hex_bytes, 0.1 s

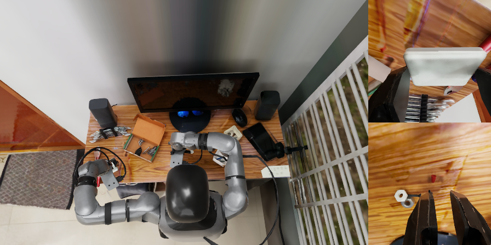R -39 1046 292, 0 100 0, -99 0 16, 17. L -343 1031 222, -10 97 21, -89 1 -46, 64. Camera 1092, -2 92 39, 100 2 0

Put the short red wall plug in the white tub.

80380E7F97F580A802C78800800800800800800B50
